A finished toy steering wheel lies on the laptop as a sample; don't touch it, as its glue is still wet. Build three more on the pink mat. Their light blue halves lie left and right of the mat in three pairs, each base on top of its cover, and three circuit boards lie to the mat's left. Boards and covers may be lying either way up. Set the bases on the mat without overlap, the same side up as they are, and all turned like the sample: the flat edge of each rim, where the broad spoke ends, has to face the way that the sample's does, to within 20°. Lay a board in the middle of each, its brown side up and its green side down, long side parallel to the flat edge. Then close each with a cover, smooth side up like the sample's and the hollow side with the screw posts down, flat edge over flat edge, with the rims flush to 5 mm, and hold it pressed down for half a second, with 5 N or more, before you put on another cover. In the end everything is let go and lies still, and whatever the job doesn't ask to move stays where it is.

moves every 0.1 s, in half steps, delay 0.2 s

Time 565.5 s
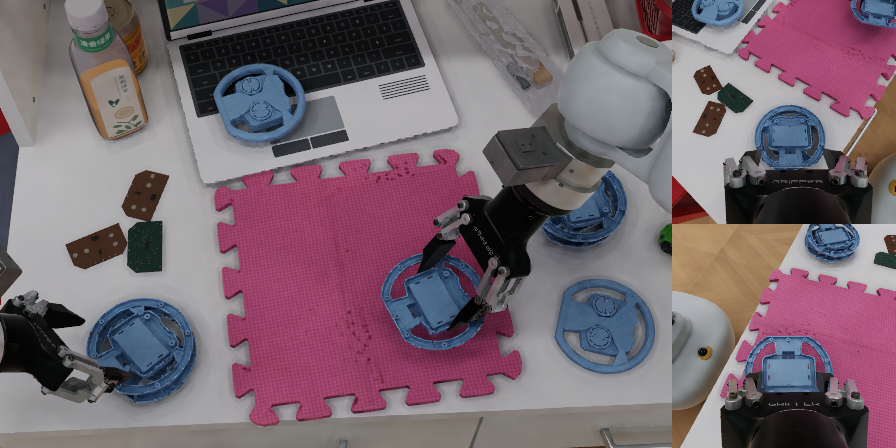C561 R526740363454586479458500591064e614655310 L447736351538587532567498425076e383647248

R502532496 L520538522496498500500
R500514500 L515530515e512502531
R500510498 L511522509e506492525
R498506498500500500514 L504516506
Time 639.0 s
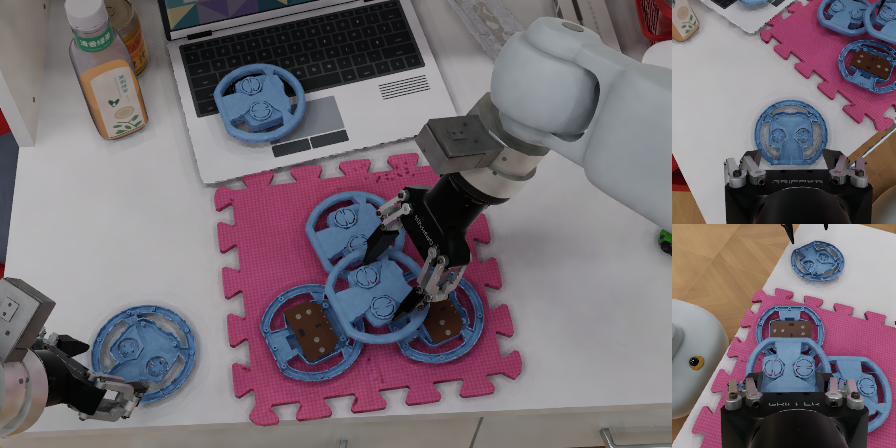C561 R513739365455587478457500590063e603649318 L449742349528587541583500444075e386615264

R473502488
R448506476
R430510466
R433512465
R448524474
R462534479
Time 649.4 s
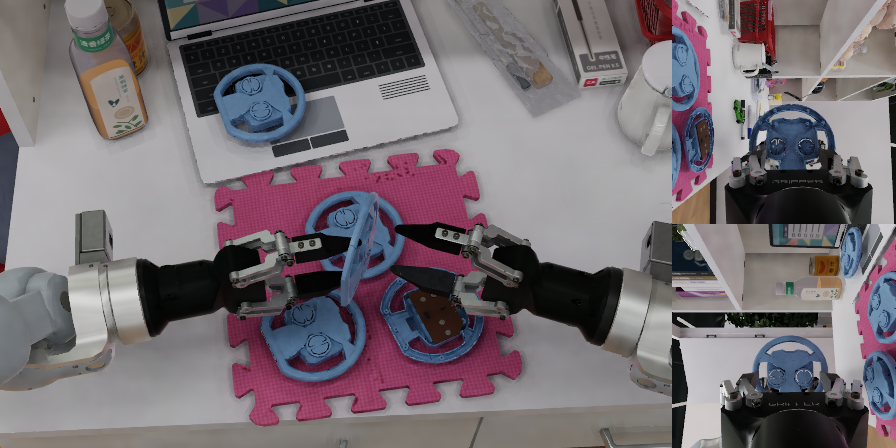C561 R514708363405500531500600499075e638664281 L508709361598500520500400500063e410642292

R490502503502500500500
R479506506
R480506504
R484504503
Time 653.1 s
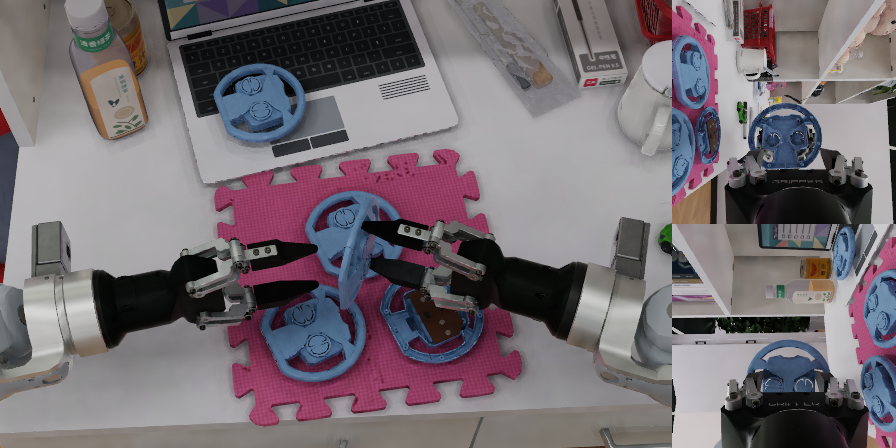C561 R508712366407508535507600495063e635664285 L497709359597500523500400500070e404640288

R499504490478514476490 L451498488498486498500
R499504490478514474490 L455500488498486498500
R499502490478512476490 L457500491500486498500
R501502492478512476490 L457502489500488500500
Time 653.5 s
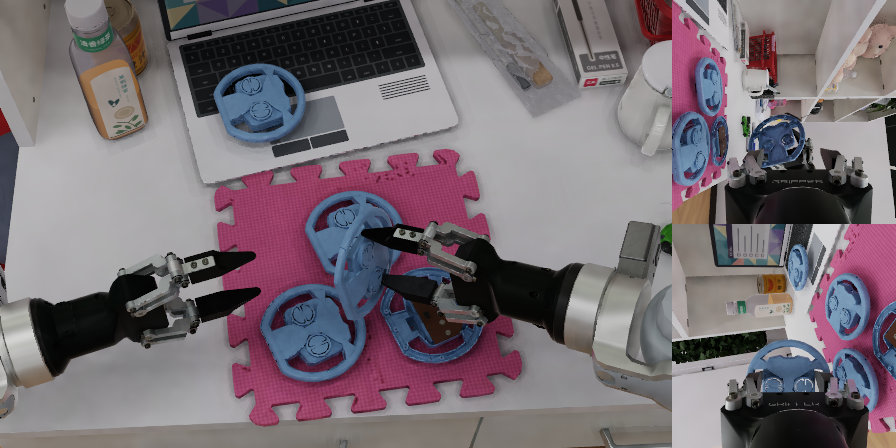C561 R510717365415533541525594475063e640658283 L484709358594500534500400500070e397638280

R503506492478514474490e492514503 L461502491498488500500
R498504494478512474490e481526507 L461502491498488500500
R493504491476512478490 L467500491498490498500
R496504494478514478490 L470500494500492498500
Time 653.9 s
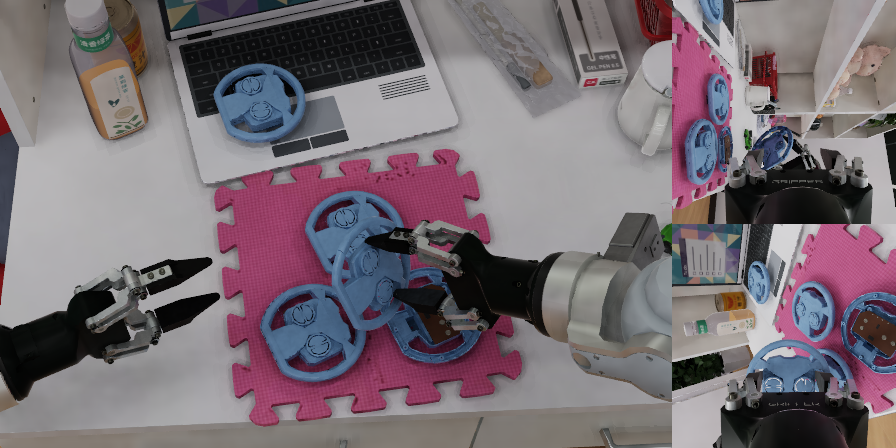C561 R512720364429557542539581456063e640657285 L475709356591500542501400500070e392636274

R498506494478514476490e462528527 L470502494500492500500
R496510494478512476490e452540528 L469504491498490500500
R494514494478514478490 L469502491498490500500
R500520496478514476490 L473502492498492498500
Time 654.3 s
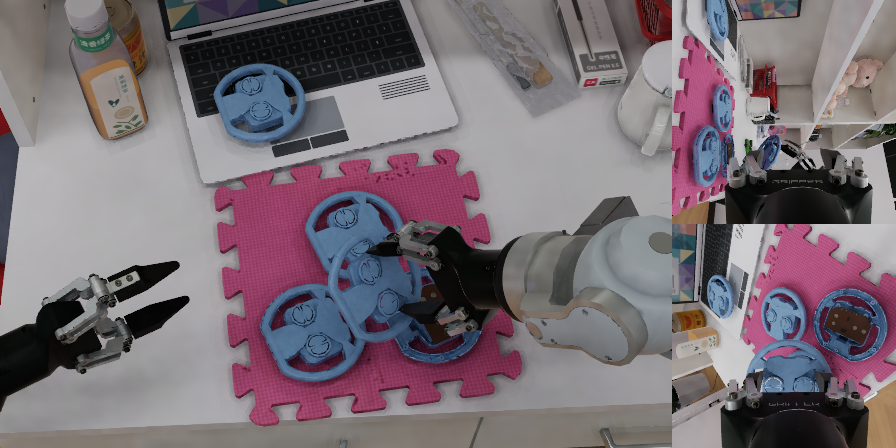C561 R513724362446576536548563439063e633662290 L468708356587500548500400499070e389635269

R500520498478512474490e437526539 L484502495
R502524498478514474490e429534534 L496502498
R498528496476516478490
R502530496476514476490
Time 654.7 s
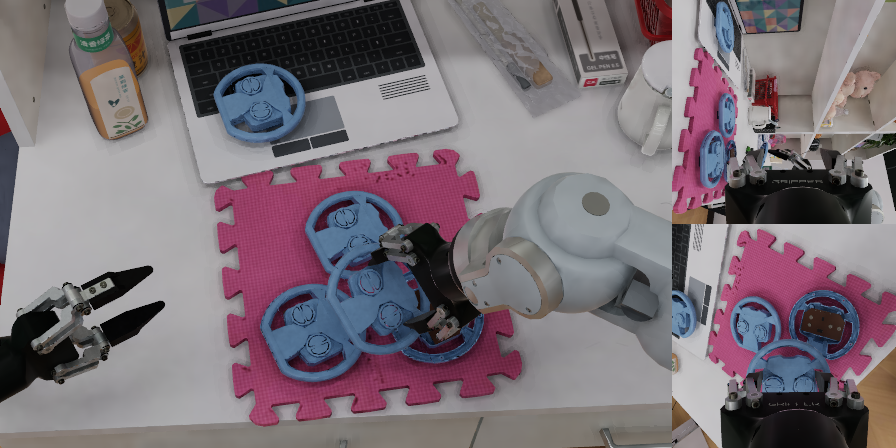C561 R515729360465590527551542425063e622666298 L463708355585500552500400500070e387635266

R502514504487508485490
R500514502489508485490e460502523
R506520496485510483490e454500524
R496518496485508485490
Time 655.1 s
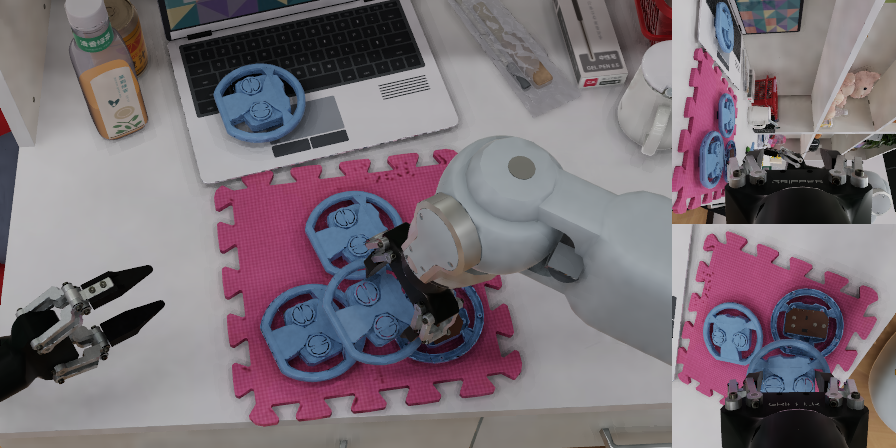C561 R515734360481597516548524416063e610667305 L463708355585500553500400500070e387635266

R502510502491506491490
R500508502493504491490
R504510498491506489490
R500510498491506489490
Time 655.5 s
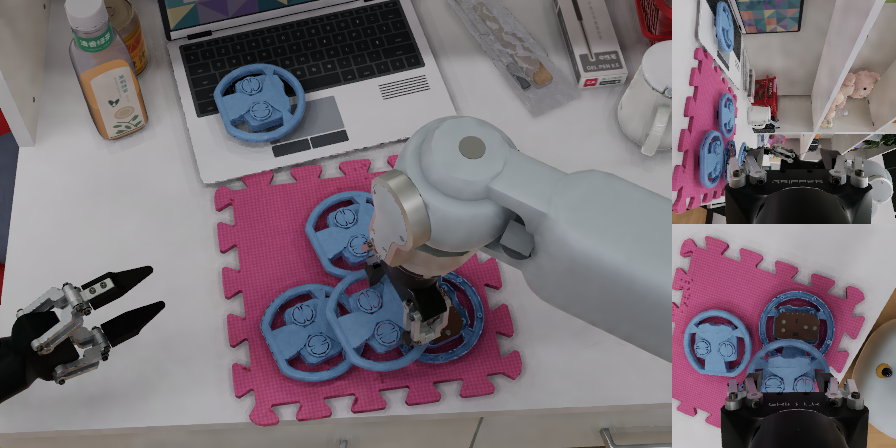C561 R516737359490599508546512412063e603666310 L463708355585500553500400500070e387635266

R502512498491506489490
R502512498491506489490
R502504500494504494490
hold
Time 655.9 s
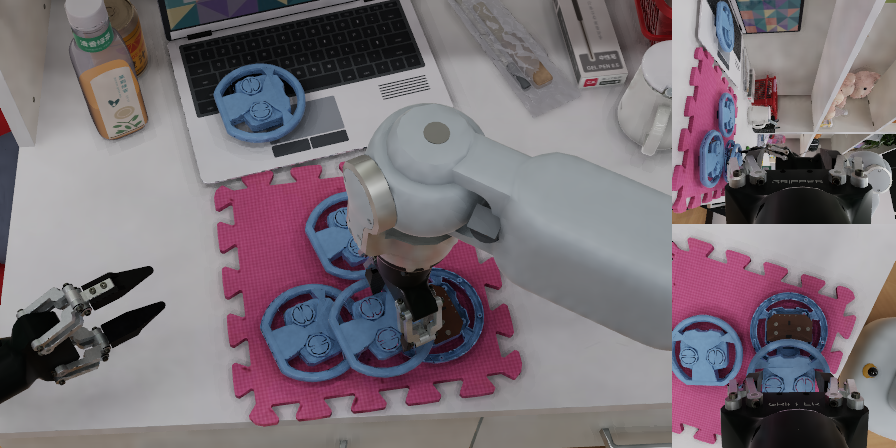C561 R516740358498600501543502410063e598664313 L463709355585500552500400500070e387635266

hold
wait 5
R527504512
R554508524
R550506524
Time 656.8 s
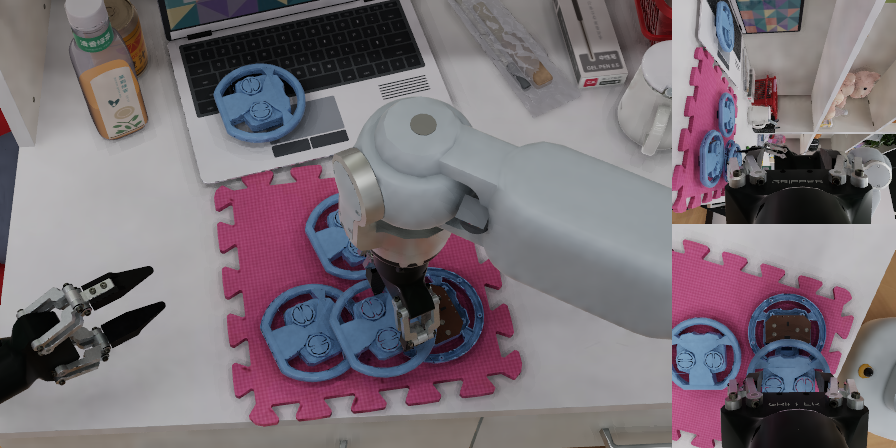C561 R517740358500600500542500409063e597662314 L463709355585500552500400500070e387635266

R539506517
R537508515
R533520513
R517528507
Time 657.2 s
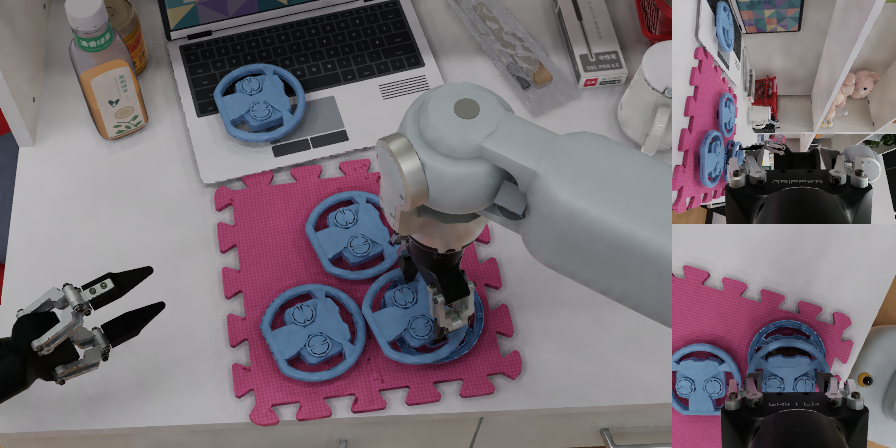C561 R526741362500600500542500409063e602661313 L463709355585500552500400500070e387635266

R504524500
R502516500
R500508500500498500514
R500504500500498500506e498512494
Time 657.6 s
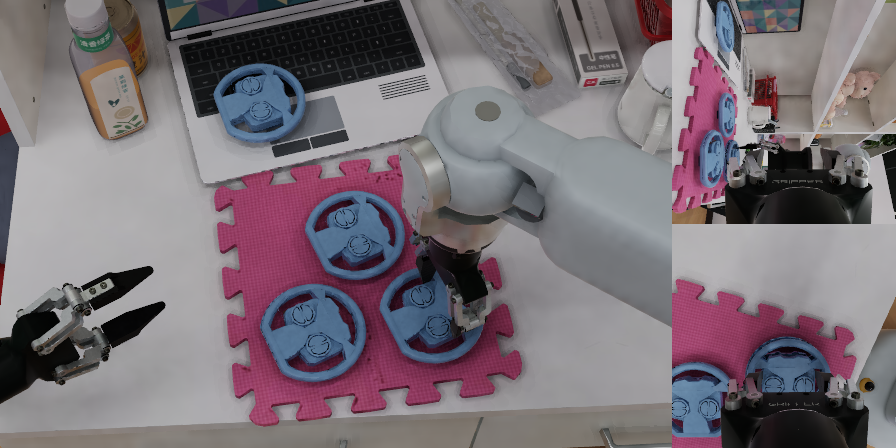C561 R529745364500600500541500409063e603663312 L463709355585500552500400500070e387635266

Re498510494
hold
hold
hold
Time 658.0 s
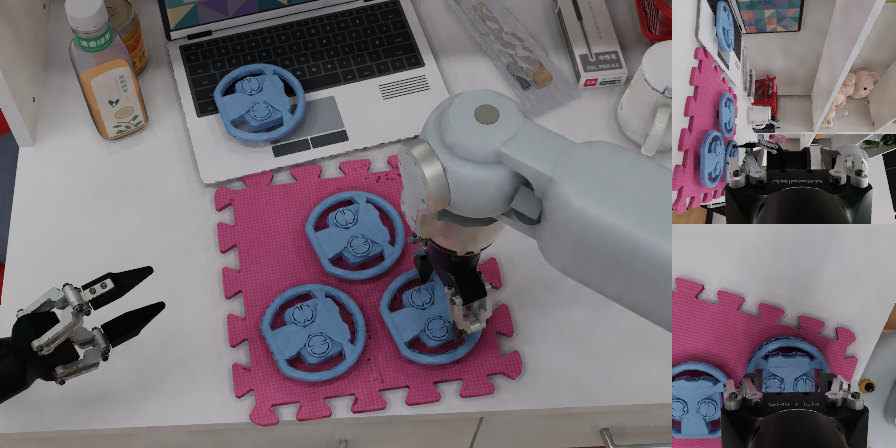C561 R529746364500600500542500409069e603664311 L463709355585500552500400500070e387635266

hold
R492482497
R484464495
R484470499
R492486501
R500498500500502500471
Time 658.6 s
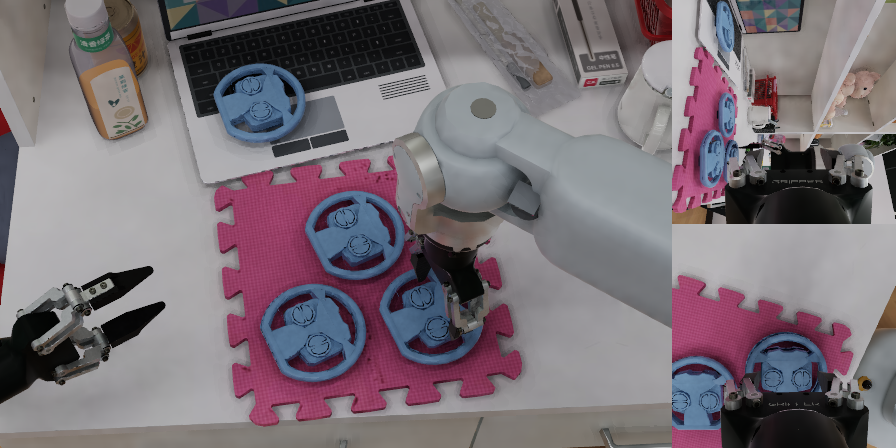C561 R528742363500600499542499409069e603663312 L463709355585500552500400500070e387635266

R500498500500502500471
R500498500500500500480
R500498500500500500494
hold
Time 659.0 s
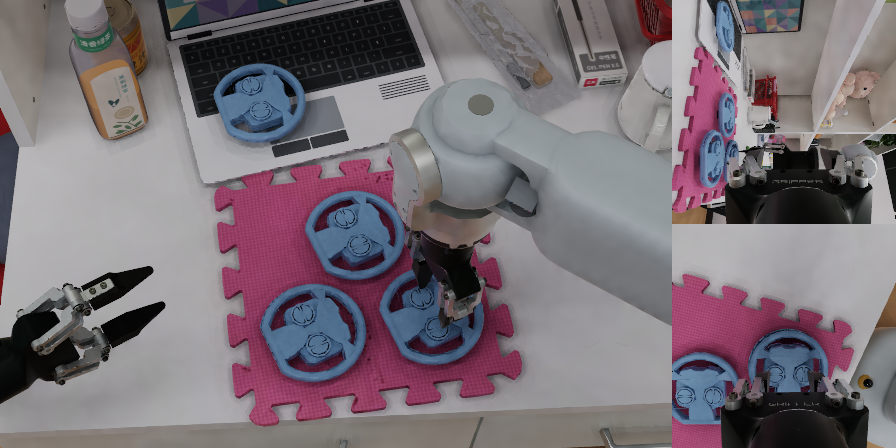C561 R527742363500600500542500409043e602662312 L463709355585500552500400500070e387635266

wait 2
R500506500
R500512500
R500512500
R502514498
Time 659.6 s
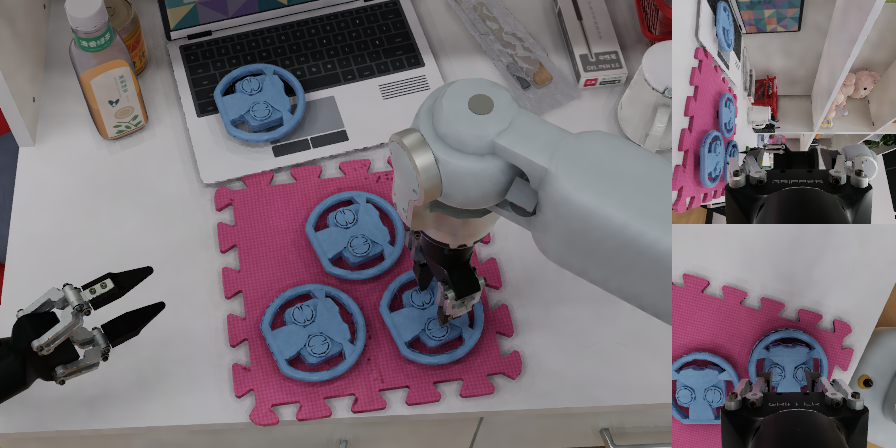C561 R527742363500600500541500409040e602663312 L463709355585500552500400500070e387635266

R502516496
R502518494
R502516494
R502514494
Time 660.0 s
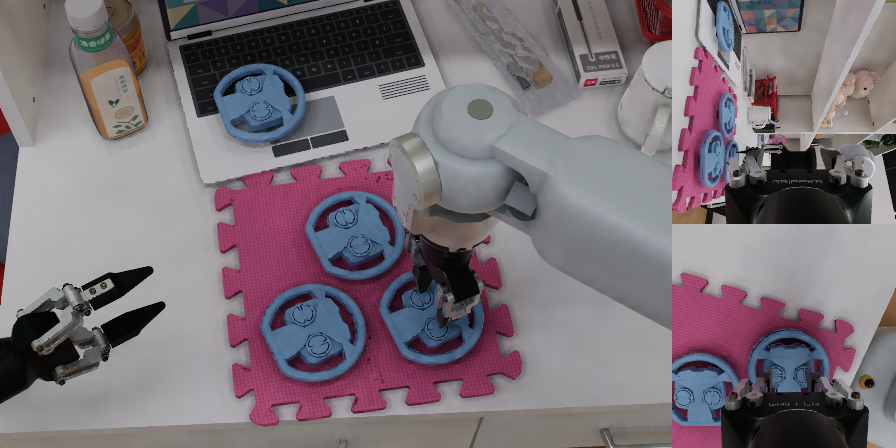C561 R527743363500600500541500409040e602663312 L463709355585500552500400500070e387635266

R502514494
R504514494
R504514494
R504514494
R504512494
R504512494
R504514494
R504514494
R504512494
R504512494
R504514494
R504514494
R504512494
R504502500
R505492508
R509464507
R510438503500498498500
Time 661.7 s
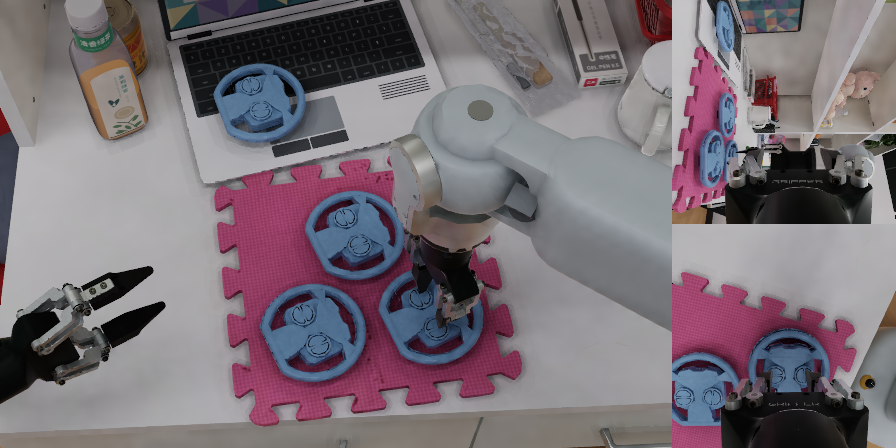C561 R527743363500600500542500409040e603662312 L463709355585500552500400500070e387635266

R528442500504490496500
R548460496506484494500
R565476487504482494530
R569478487504480494530
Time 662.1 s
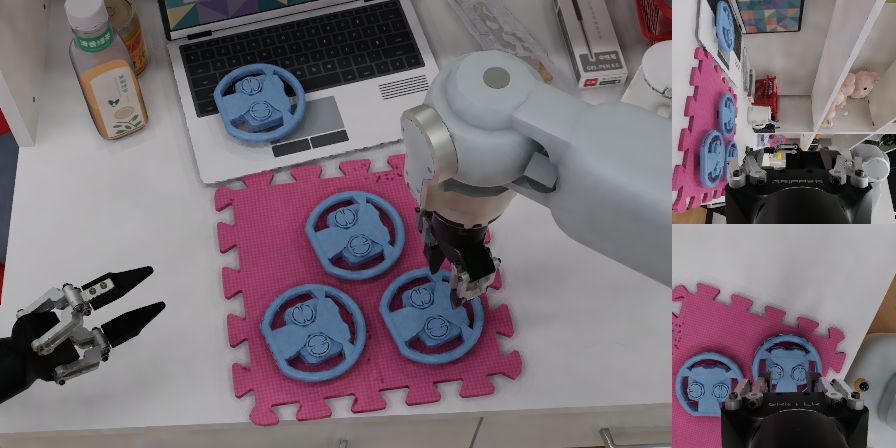C561 R531733364501600501546500411040e607654314 L463709355585500552500400500070e387635266

R563482489502482494521
R561484489502482494506
R563482487504480494500
R561484489504482494500
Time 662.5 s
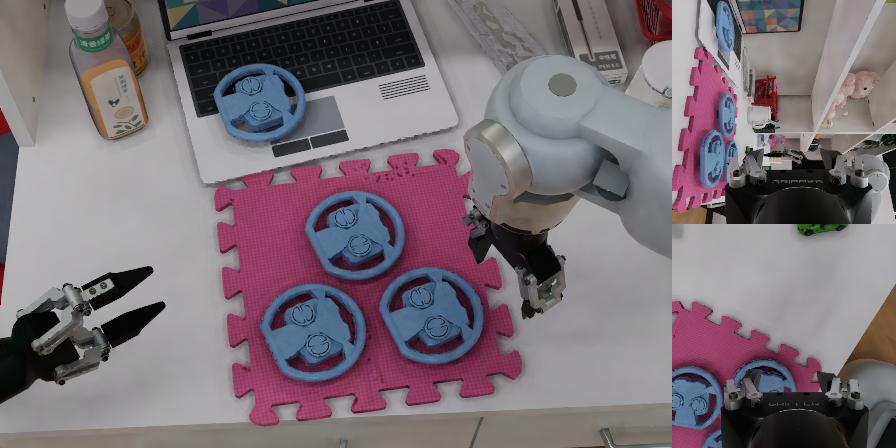C561 R544729362505600504557501418069e618648311 L463709355585500552500400500070e387635266

R537490493502490496500
R529492494502492496500
R531492492502490496500
R533492495502490498500
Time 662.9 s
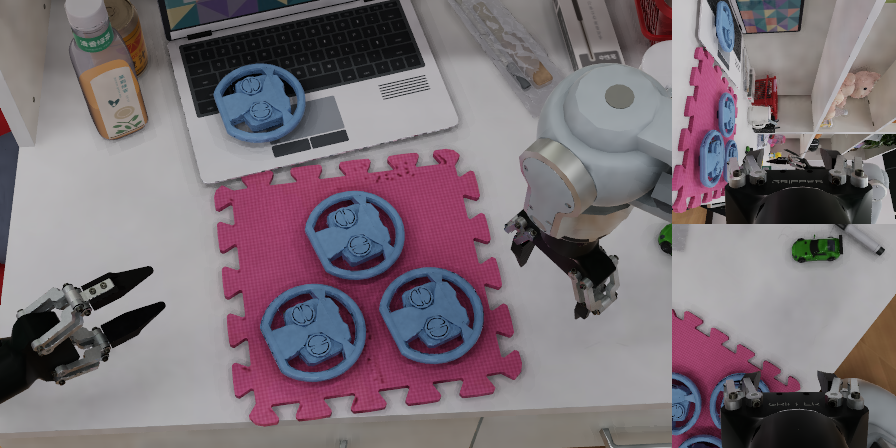C561 R554726360507599507565501424069e626645306 L463709355585500552500400500070e387635266

R526494496502492498500
R520496498
R516496497500496498500
R516498499500494498500
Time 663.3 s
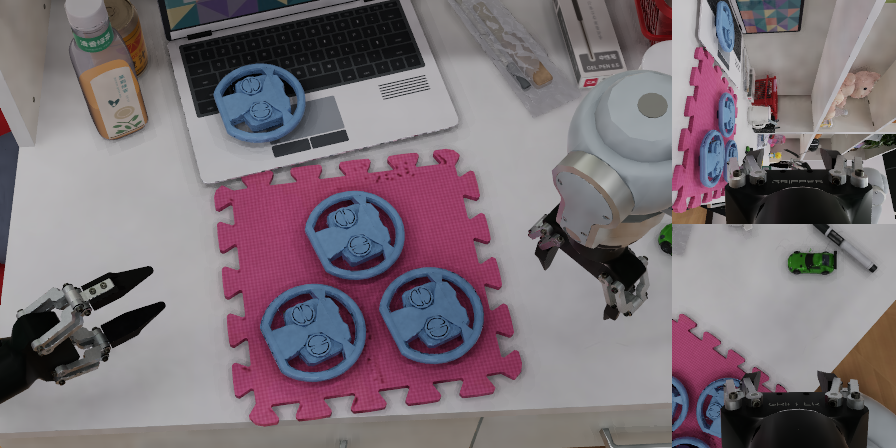C561 R560724359509599509570500428069e630643304 L463709355585500552500400500070e387635266

R514498497
R516498497502496498500e513482493
R512496499e510480495
R508498499
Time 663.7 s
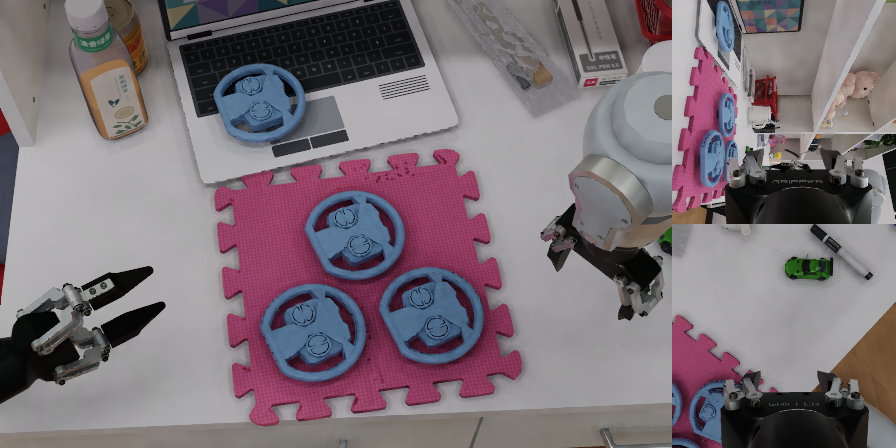C561 R562724358509599509572500430069e632642302 L463709355585500552500400500070e387635266

hold
hold
hold
hold
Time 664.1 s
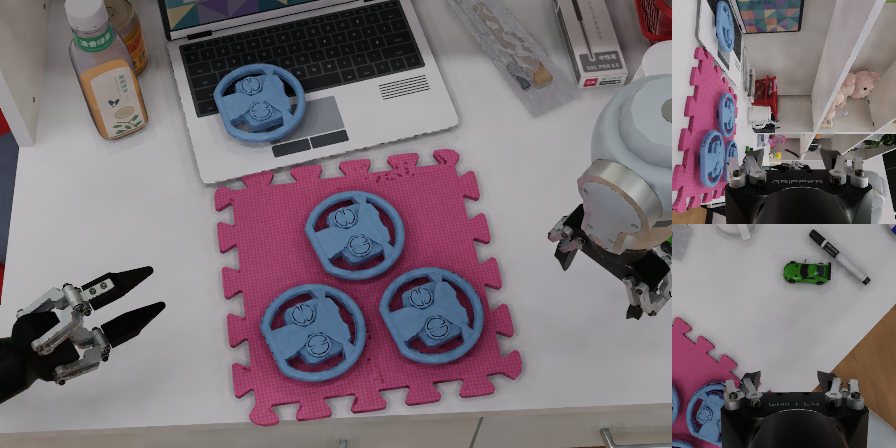C561 R564723358510599510572500431069e633640302 L463709355585500552500400500070e387635266

hold
hold
hold
hold
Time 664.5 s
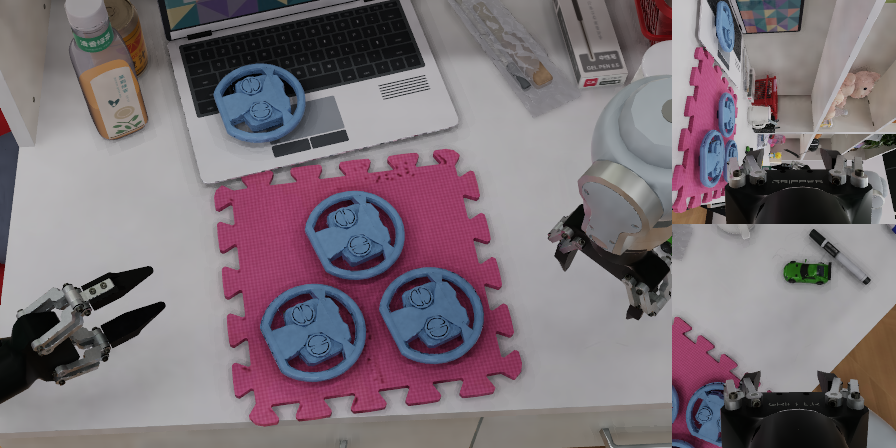C561 R564723358510599510573500431069e633640302 L463709355585500552500400500070e387635266

hold
hold
hold
hold
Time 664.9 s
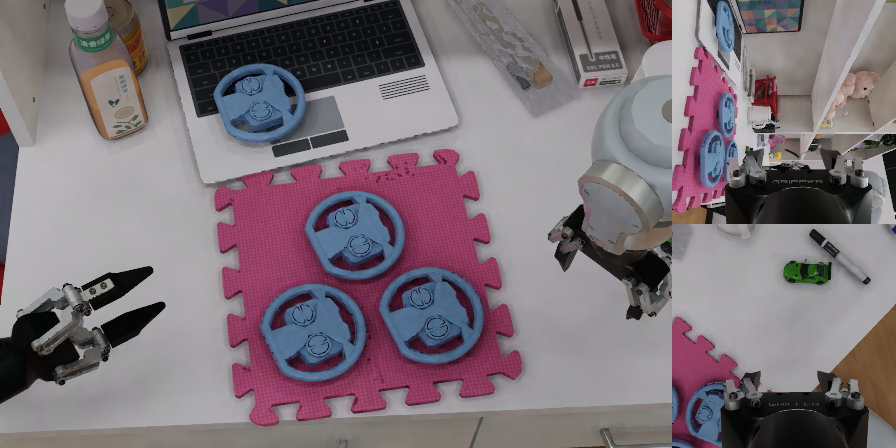C561 R564723358510599510573500431069e633640302 L463709355585500552500400500070e387635266

hold
hold
hold
hold
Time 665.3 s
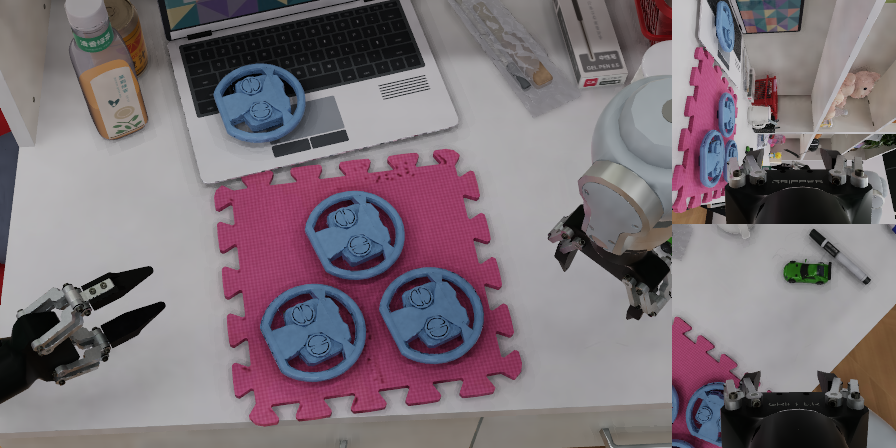C561 R564723358510599510573500431069e633640302 L463709355585500552500400500070e387635266

done
